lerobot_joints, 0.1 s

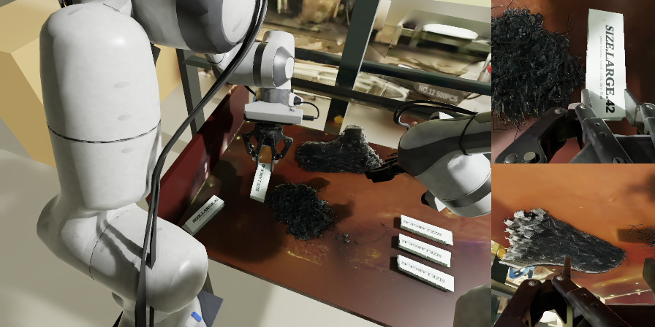R joints 101 -28 -94 -156 12 183 -66, 485 -110 128, 35 46 -81, -80 60 -1, 72. L joints -4 18 -1 -124 -10 113 -12, 419 177 87, -50 -10 -86, -19 98 -1, 37. Camera -119 12 731, 61 25 -75, 37 -93 -1
{"right_j1.pos": 100.5, "right_j2.pos": -27.9, "right_j3.pos": -94.3, "right_j4.pos": -156.3, "right_j5.pos": 11.7, "right_j6.pos": 182.9, "right_j7.pos": -66.3, "right_grip.pos": 82, "left_j1.pos": -4.3, "left_j2.pos": 17.8, "left_j3.pos": -1.2, "left_j4.pos": -123.9, "left_j5.pos": -9.7, "left_j6.pos": 112.5, "left_j7.pos": -11.6, "left_grip.pos": 42}

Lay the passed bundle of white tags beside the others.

{"right_j1.pos": 101.1, "right_j2.pos": -26.0, "right_j3.pos": -94.3, "right_j4.pos": -156.1, "right_j5.pos": 13.3, "right_j6.pos": 182.1, "right_j7.pos": -65.6, "right_grip.pos": 82, "left_j1.pos": -5.0, "left_j2.pos": 22.0, "left_j3.pos": -1.6, "left_j4.pos": -117.1, "left_j5.pos": -13.7, "left_j6.pos": 109.5, "left_j7.pos": -18.7, "left_grip.pos": 0}
